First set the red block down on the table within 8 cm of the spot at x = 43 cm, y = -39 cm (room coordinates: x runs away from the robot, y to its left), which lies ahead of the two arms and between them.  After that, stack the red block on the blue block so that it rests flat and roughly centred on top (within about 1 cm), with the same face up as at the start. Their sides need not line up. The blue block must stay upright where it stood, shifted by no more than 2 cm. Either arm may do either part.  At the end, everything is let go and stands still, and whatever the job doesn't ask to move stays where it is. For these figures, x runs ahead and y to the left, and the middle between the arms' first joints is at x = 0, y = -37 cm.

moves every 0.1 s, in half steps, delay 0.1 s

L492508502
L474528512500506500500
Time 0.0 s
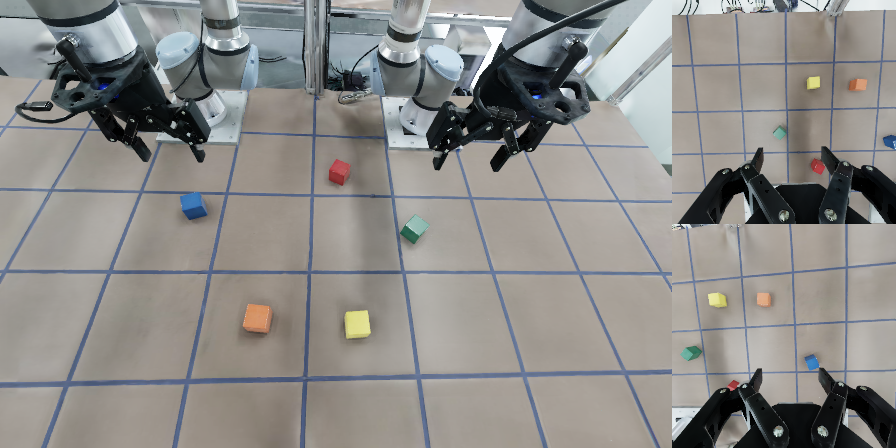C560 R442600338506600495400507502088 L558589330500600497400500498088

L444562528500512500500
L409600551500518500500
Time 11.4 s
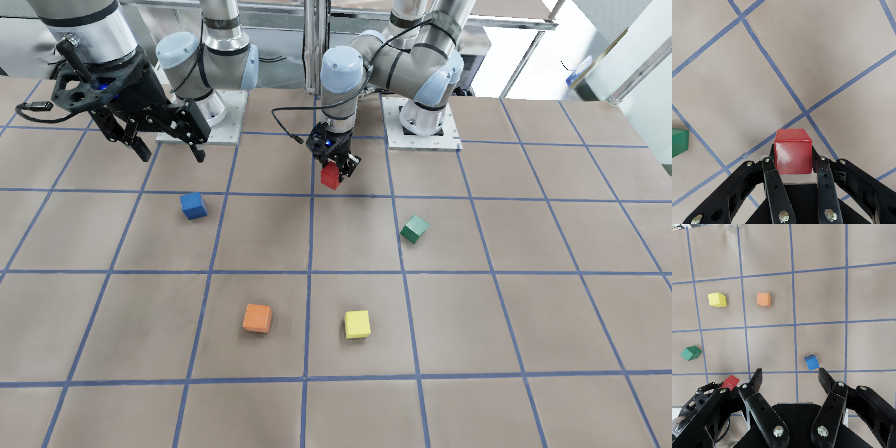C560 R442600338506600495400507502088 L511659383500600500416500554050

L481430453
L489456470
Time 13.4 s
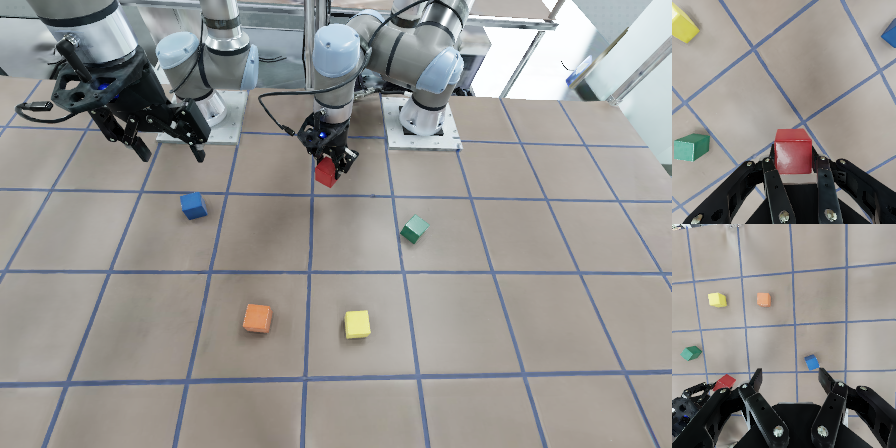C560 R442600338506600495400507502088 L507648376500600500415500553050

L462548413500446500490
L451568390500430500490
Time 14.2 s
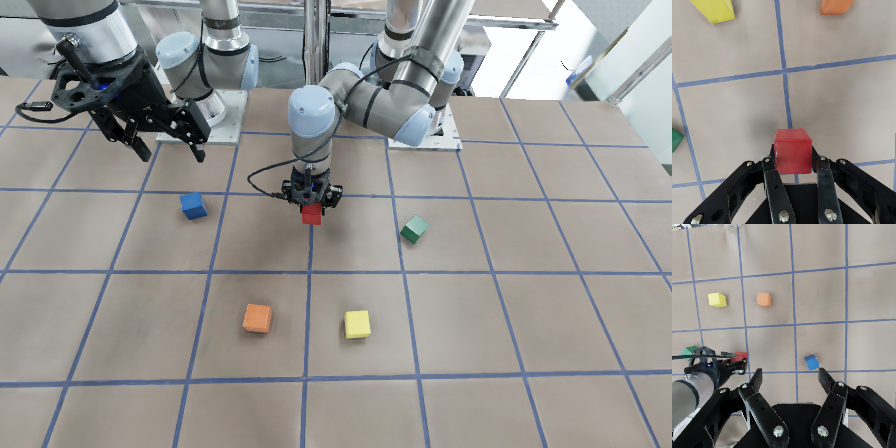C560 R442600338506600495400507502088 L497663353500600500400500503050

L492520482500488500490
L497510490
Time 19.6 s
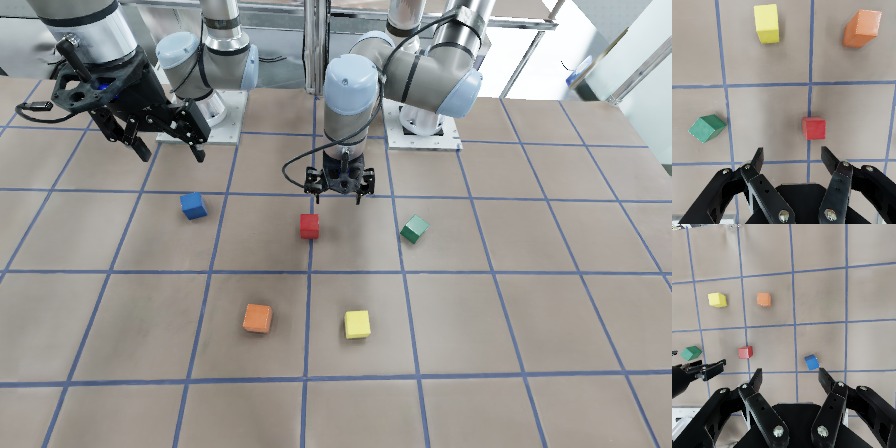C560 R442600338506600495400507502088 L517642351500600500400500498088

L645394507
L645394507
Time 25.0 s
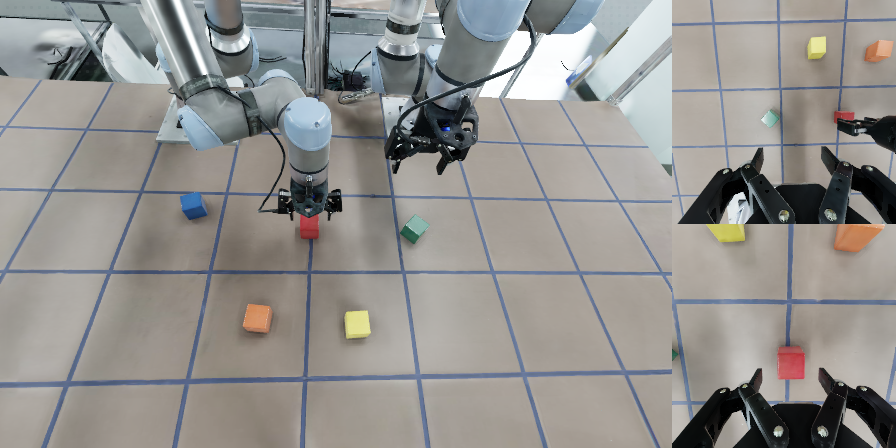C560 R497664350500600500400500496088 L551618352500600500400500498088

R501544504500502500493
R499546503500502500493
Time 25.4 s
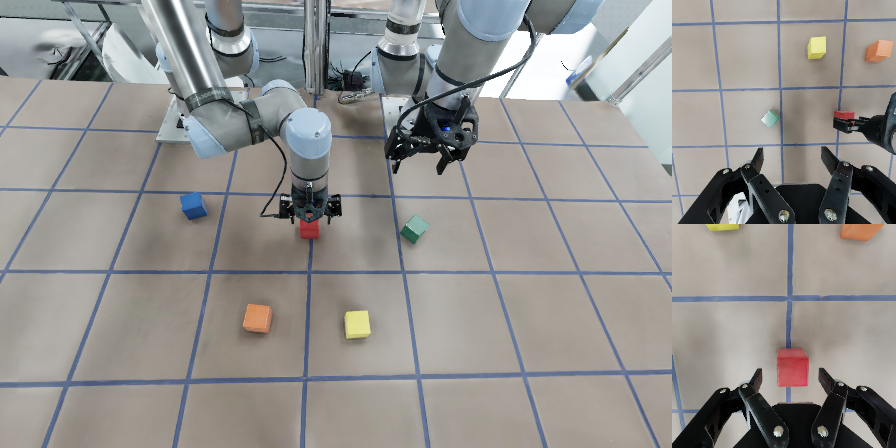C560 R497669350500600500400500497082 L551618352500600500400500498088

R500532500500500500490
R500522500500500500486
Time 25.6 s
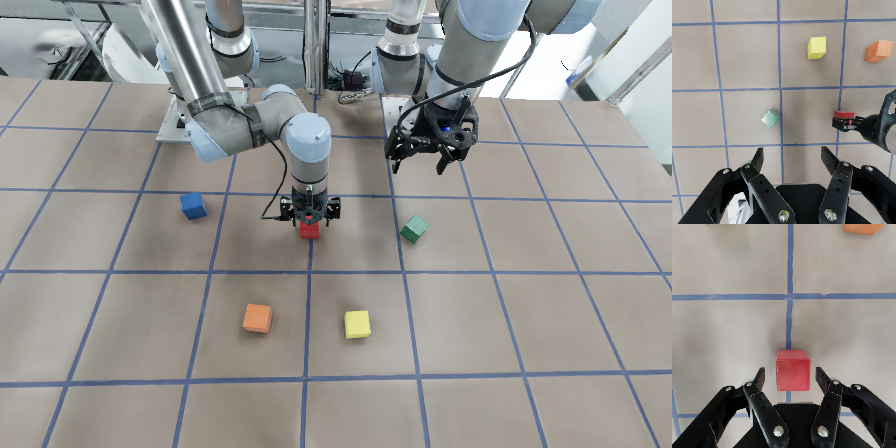C560 R497671350500600500400500497080 L551618352500600500400500498088

R500516500500500500486
R500510500500500500486
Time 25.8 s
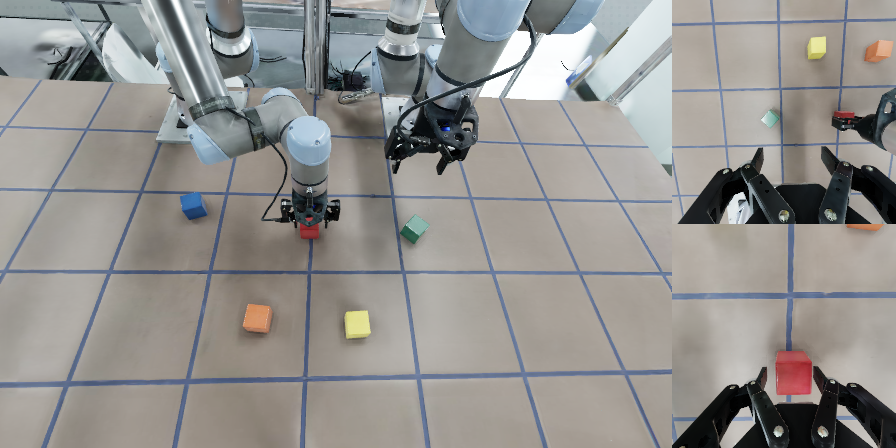C560 R497673350500600500400500497072 L551618352500600500400500498088

R500506500500500500488
R500504500500500500470
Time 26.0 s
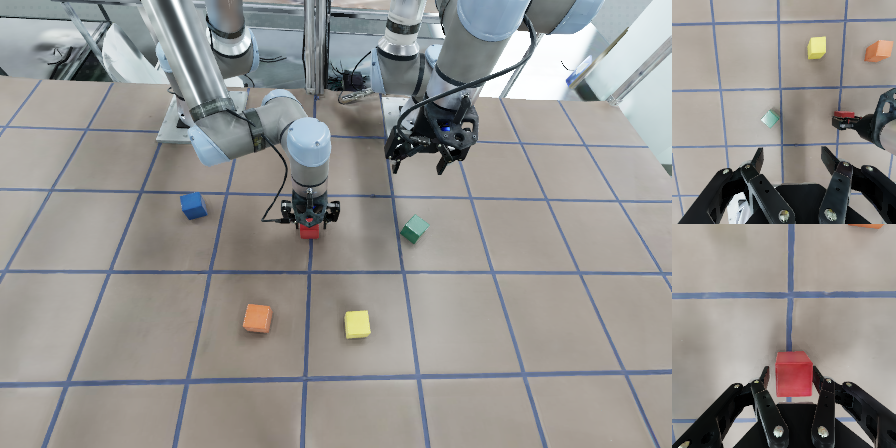C560 R497673350500600500400500497066 L551618352500600500400500498088

R500502500500500500472
R498500501500500500476
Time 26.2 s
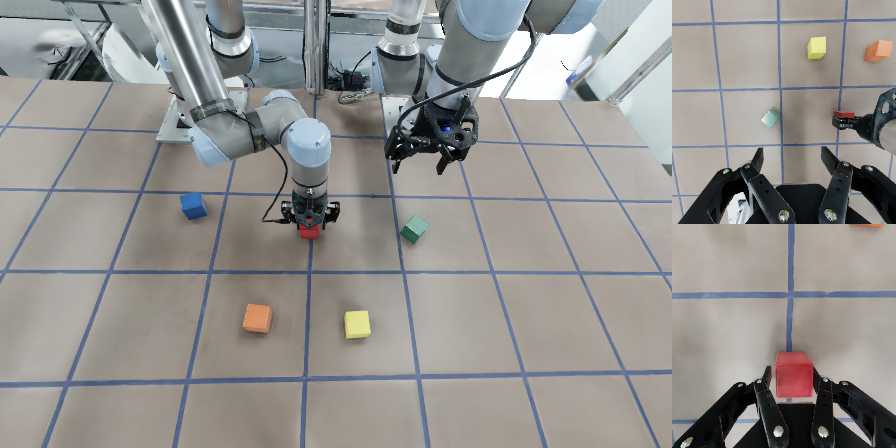C560 R497674350500600500400500497060 L551618352500600500400500498088

R498500501500500500478
R498500501500500500489
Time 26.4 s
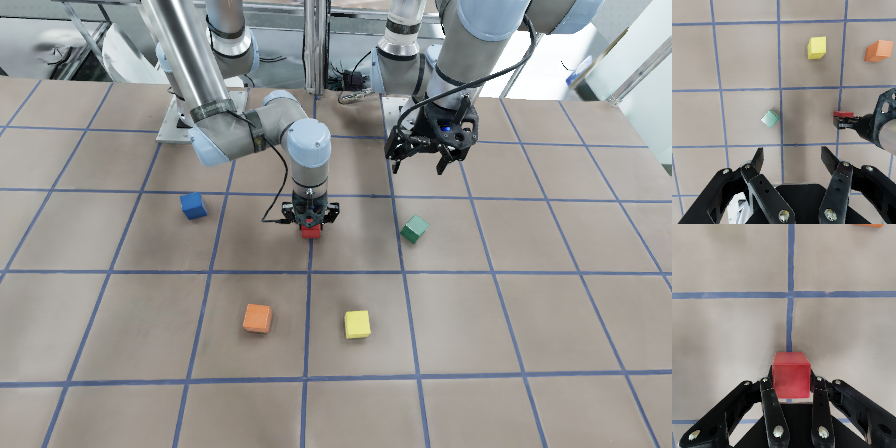C560 R497674350500600500400500497050 L551618352500600500400500498088

R500498500500500500489
R500498500500500500489
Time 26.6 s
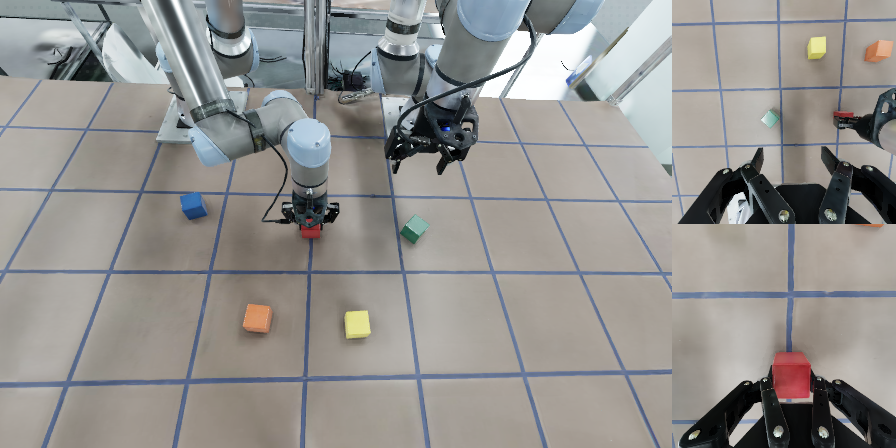C560 R497674350500600500400500497050 L551618352500600500400500498088

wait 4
R498480501
R498460501
R484424503
R473390502
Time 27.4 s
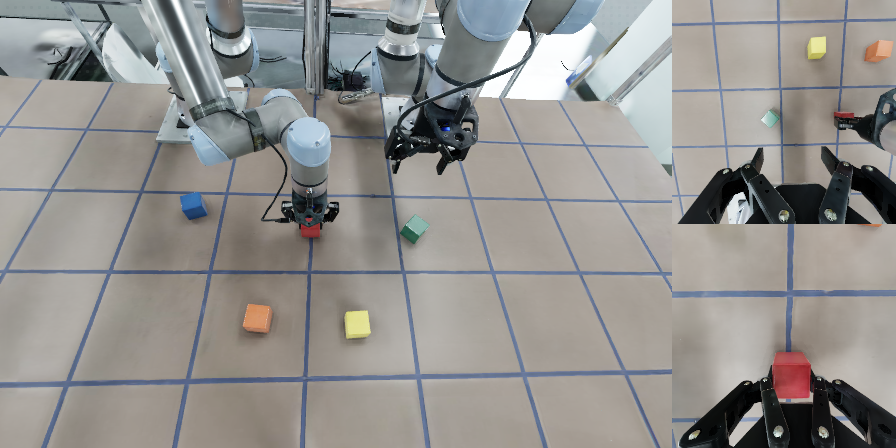C560 R497672351500600500400500497050 L551618352500600500400500498088

R447374506
R425368509
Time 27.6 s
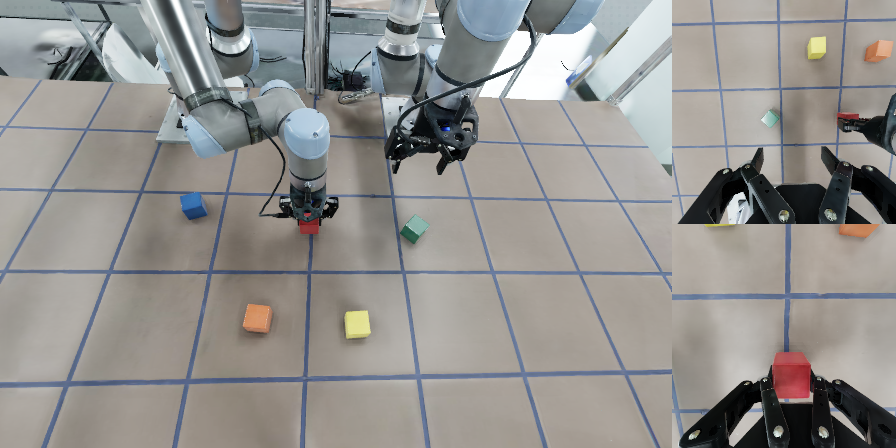C560 R495665351500600500400500497050 L551618352500600500400500498088

R421384510
R424404511
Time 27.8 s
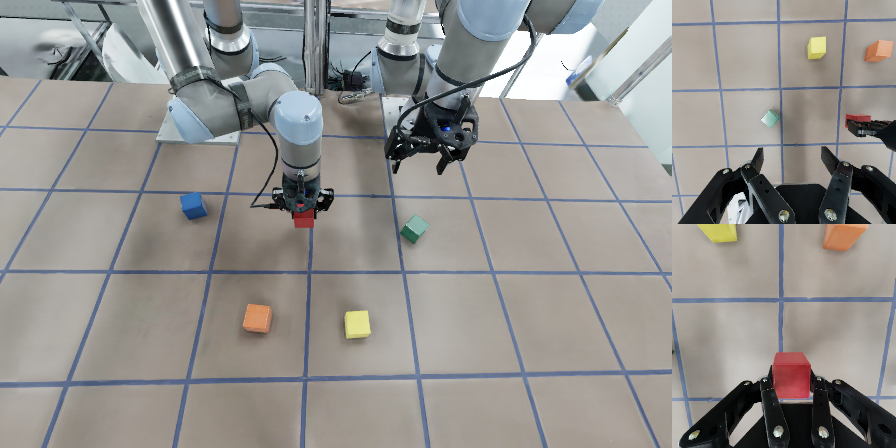C560 R490657351500600500400500497050 L551618352500600500400500498088

R444434509
R464458507
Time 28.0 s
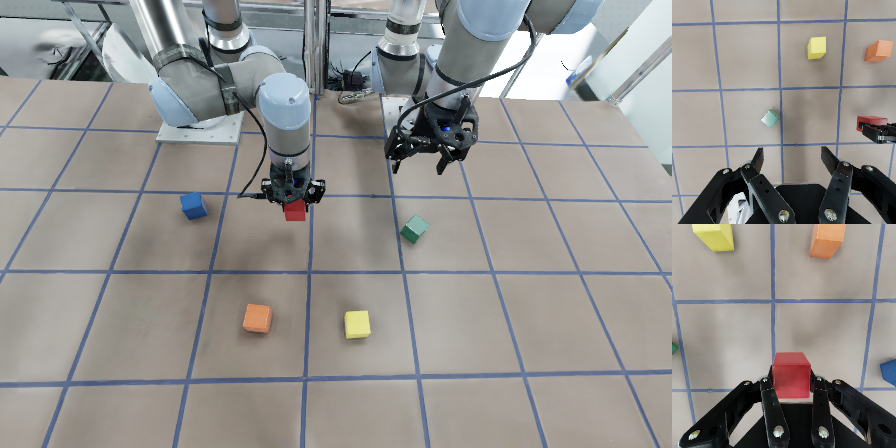C560 R486652352500600500400500497050 L551618352500600500400500498088

R480476504
R490488503
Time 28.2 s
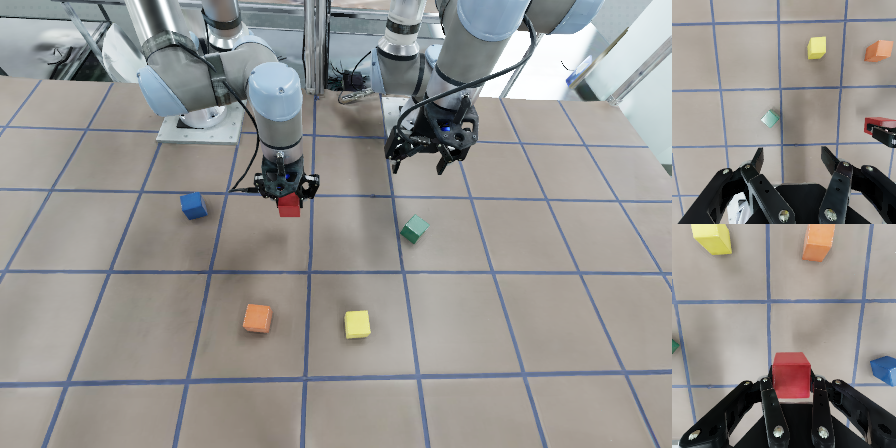C560 R484649352500600500400500497050 L551618352500600500400500498088

R496494501
hold
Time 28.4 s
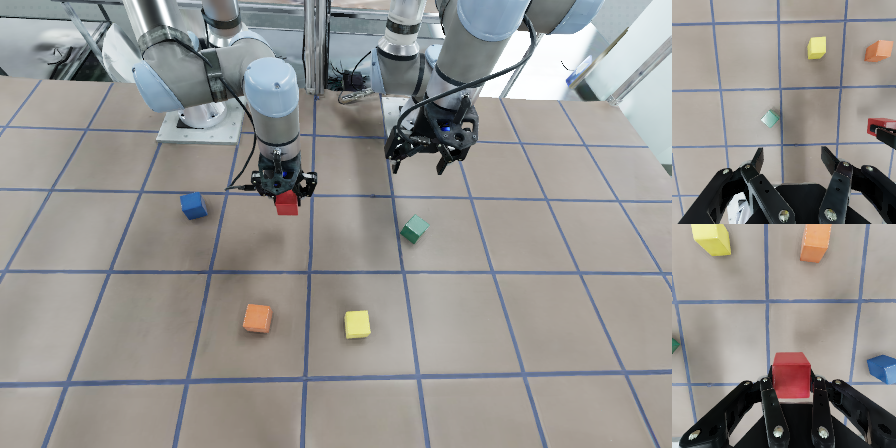C560 R483648352500600500400500497050 L551618352500600500400500498088

hold
R504504499
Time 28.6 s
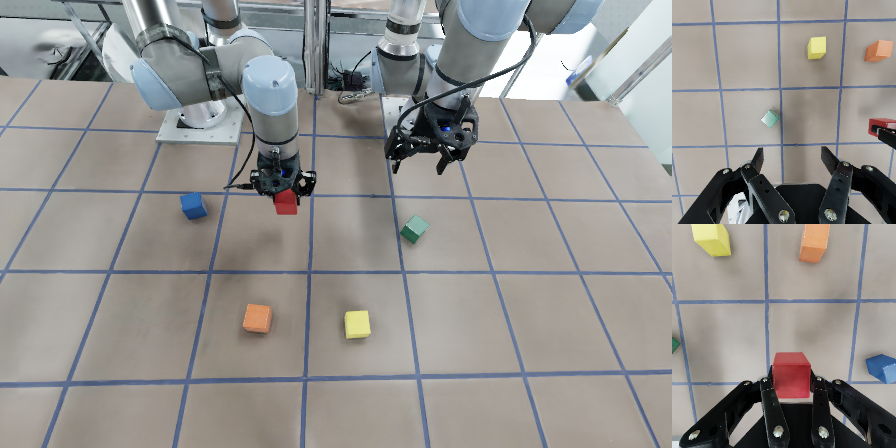C560 R483648353500600500400500497050 L551618352500600500400500498088

R504504499
R504504499
R504504499
R502504499
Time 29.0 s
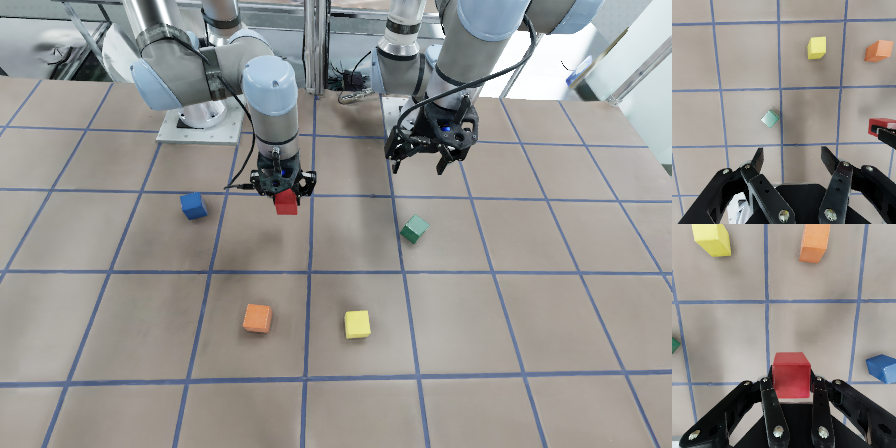C560 R483648352500600500400500497050 L551618352500600500400500498088

hold
hold
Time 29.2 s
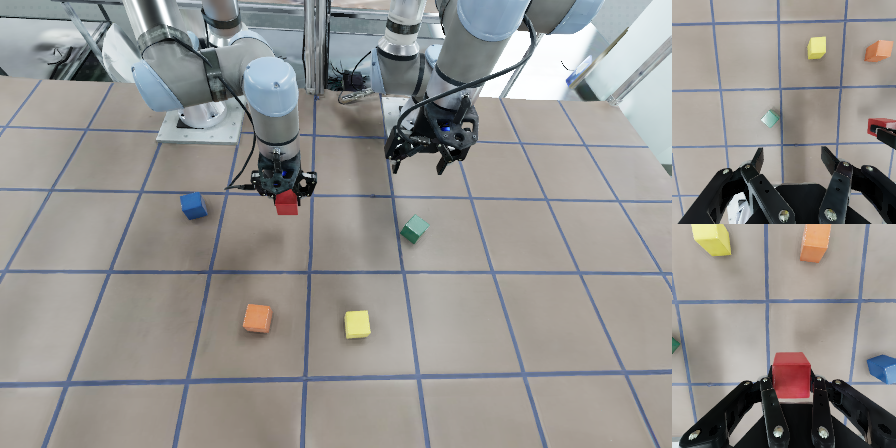C560 R483649352500600500400500497050 L551618352500600500400500498088

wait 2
R482498497
R436496491
R371496488
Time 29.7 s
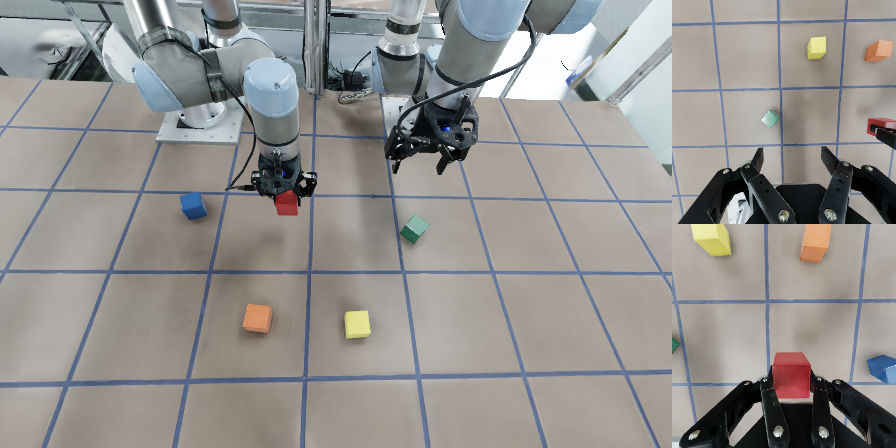C560 R482649352500600500400500497050 L551618352500600500400500498088

R300496491
R242498507
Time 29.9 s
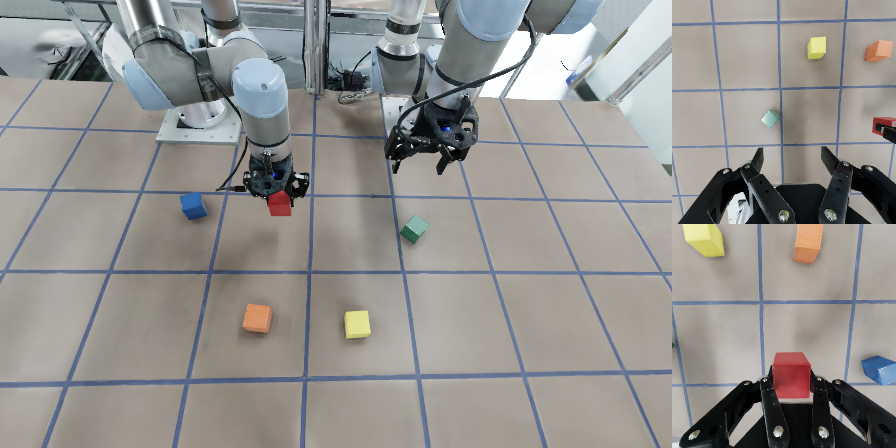C560 R476649351500600500400500497050 L551618352500600500400500498088

R285500510
R271506532
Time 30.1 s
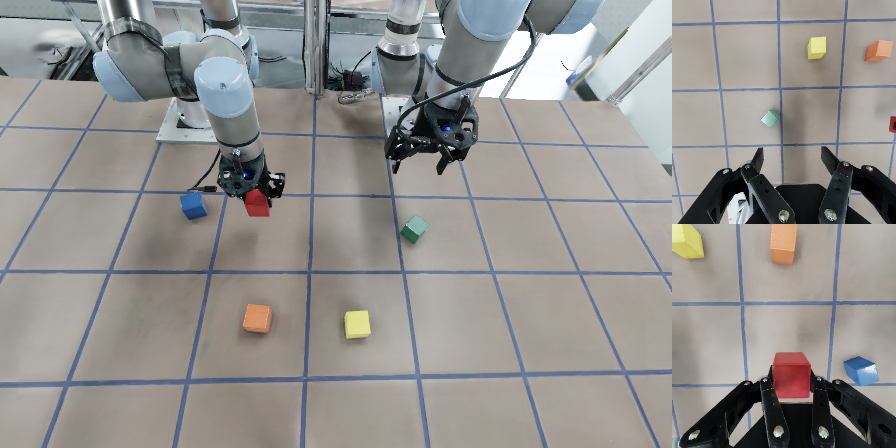C560 R458649351500600500400500497050 L551618352500600500400500498088

R273512552
R274518568
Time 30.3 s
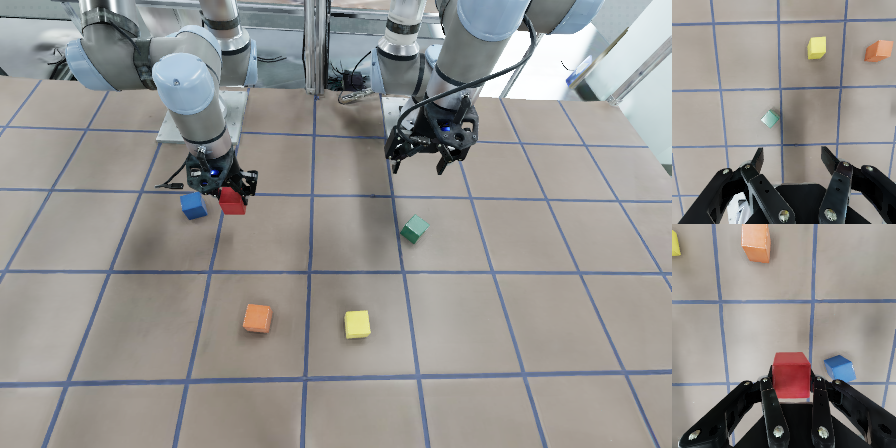C560 R445649353500600500400500497050 L551618352500600500400500498088

R295520576
R341518568
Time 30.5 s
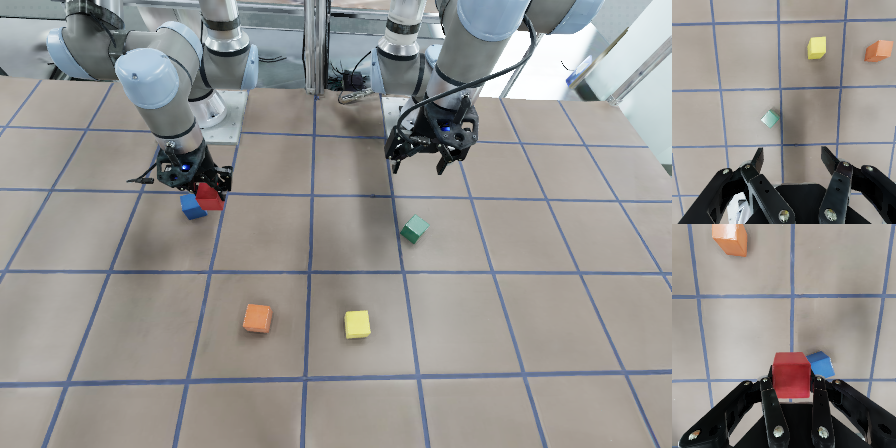C560 R431650357500600500400500497050 L551618352500600500400500498088

R396514549
R441508531
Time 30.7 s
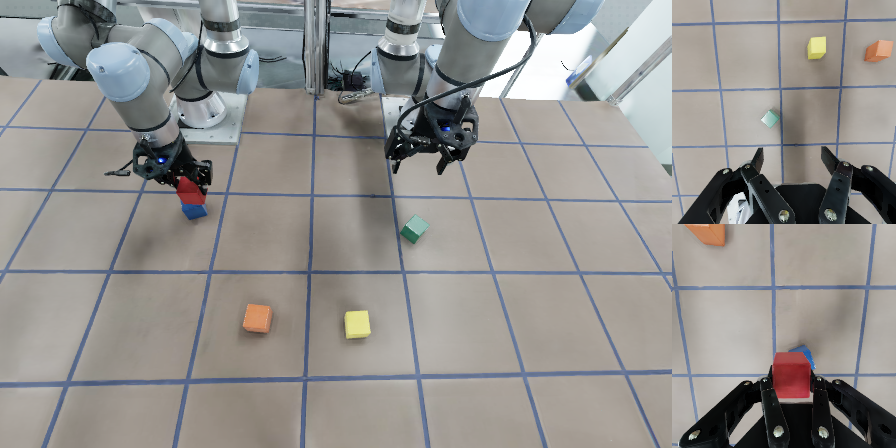C560 R424651360500600500400500497050 L551618352500600500400500498088

R469504516
R486502509
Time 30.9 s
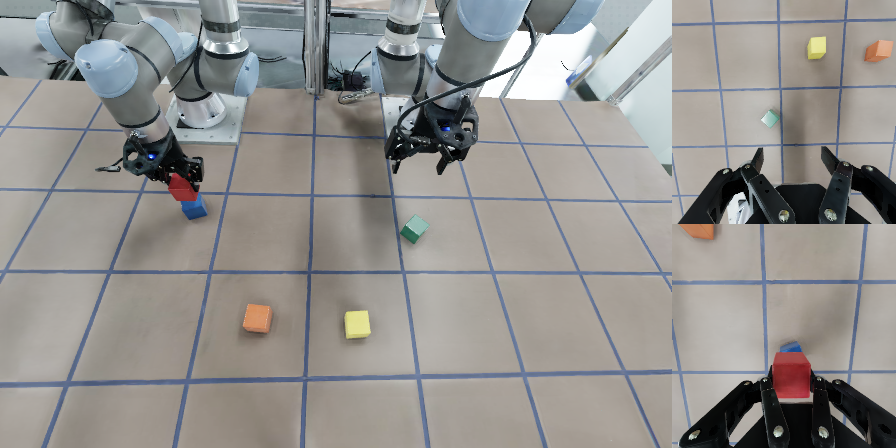C560 R419652362500600500400500497050 L551618352500600500400500498088

R493500504
R497500503
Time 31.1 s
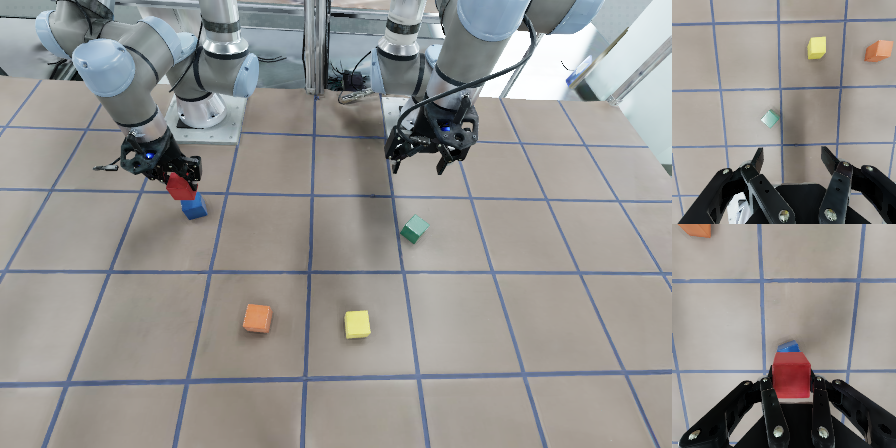C560 R419652363500600500400500497050 L551618352500600500400500498088

hold
hold
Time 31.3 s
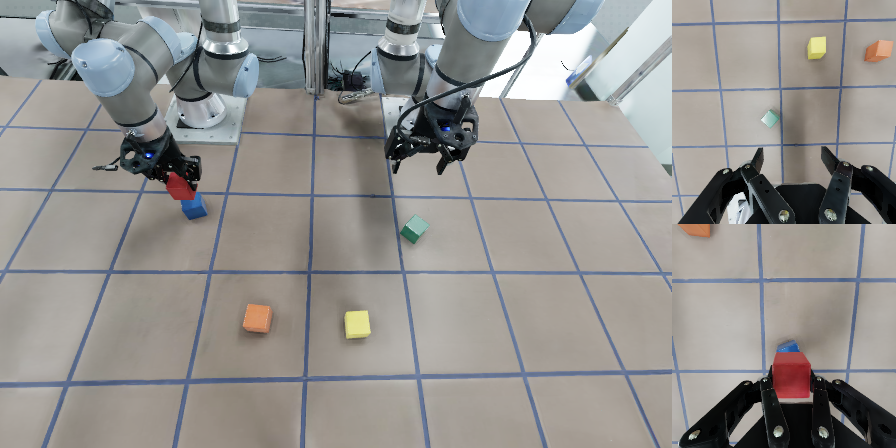C560 R418652363500600500400500497050 L551618352500600500400500498088

hold
R498508501
R498514501
R496518499
R496522499
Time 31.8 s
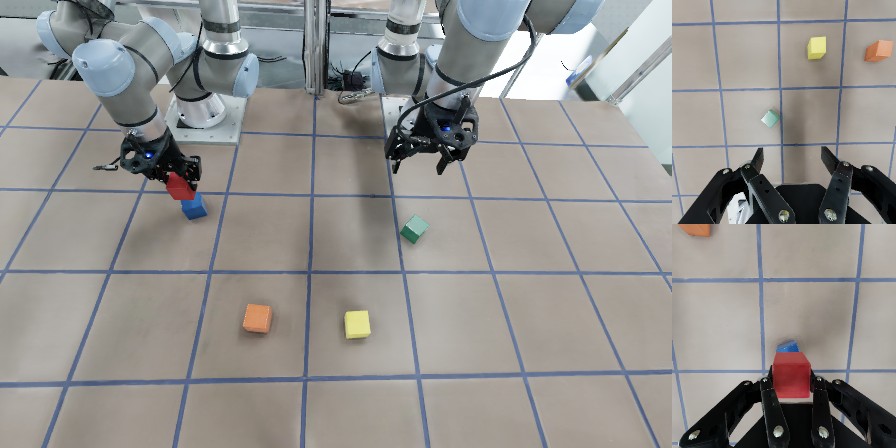C560 R418653363500600500400500497050 L551618352500600500400500498088

R496522499
R498522501
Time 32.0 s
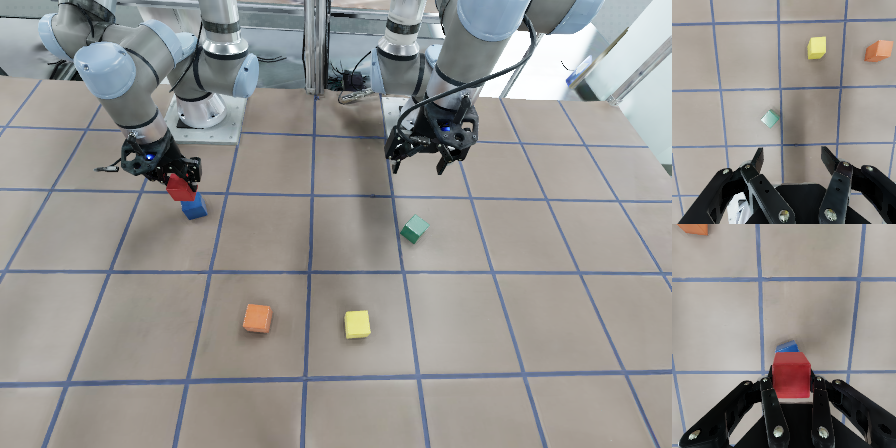C560 R418654363500600500400500497050 L551618352500600500400500498088

R498520501
R498520501
